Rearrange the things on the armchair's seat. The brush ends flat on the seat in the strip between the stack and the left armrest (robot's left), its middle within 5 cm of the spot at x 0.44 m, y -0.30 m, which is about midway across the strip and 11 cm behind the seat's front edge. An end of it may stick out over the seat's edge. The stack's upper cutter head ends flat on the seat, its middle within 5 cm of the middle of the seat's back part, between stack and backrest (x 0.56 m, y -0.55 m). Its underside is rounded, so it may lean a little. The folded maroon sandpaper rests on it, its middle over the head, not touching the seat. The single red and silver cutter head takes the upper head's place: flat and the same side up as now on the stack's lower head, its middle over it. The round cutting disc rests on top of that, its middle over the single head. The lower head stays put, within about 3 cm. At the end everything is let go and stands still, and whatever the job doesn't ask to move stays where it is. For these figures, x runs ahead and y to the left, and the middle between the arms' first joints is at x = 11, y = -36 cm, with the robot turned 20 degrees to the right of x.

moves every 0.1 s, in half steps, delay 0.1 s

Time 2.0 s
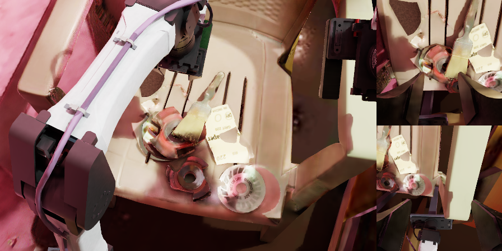C568 R562624312502588548600500494087 L498661342505594533597504475048

L546544499475530506500
L548548497473534506500
L540536496477528505500
L537548491475528506500
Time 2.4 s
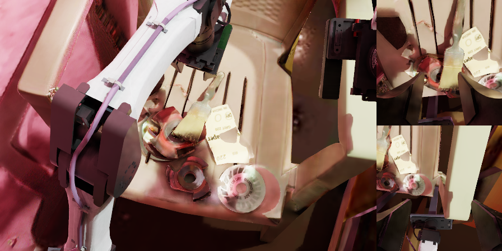C568 R562624312502588548600500494087 L505668346507597525593503464048

L528548484475526506500
L525546488477524505500
L518546485480518505500
L512538484486512504500
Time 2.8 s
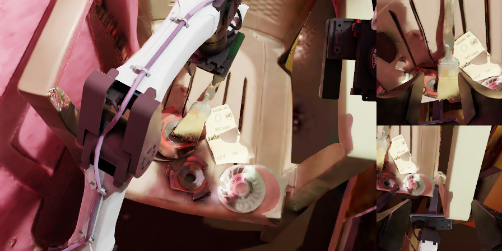C568 R562624312502588548600500494087 L510677347507598517589502454048

L508530485490508501500
L506528487492506501500
L506534485490504501500
L506534487492504501500
